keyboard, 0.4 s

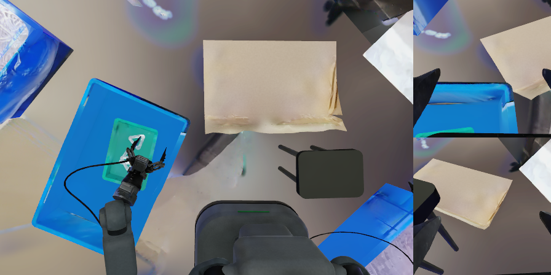R 858 1073 -255, -38 57 73, 89 0 45, 101. L -167 1078 -122, 34 58 74, 91 -1 -41, 101. Camera 1615, 3 99 -10, 100 -3 0

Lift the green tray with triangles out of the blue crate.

L> a5 f6 s8 k1 e2 j2 x12
